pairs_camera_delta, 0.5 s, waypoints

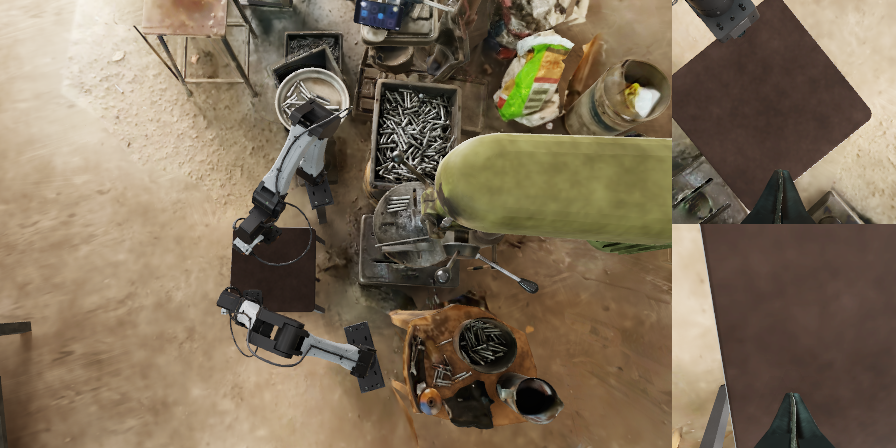R -297 288 1454, -6 5 100, 1 -100 5, 0. L -241 54 1246, -26 49 83, -78 -61 12, 0. Camera 1666, 0 -19 -98

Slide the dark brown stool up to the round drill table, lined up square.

R: position x=-129 y=-3 z=+17 rotation rx=-3.7 ry=-6.3 rz=+0.6 | L: position x=+0 y=+0 z=+0
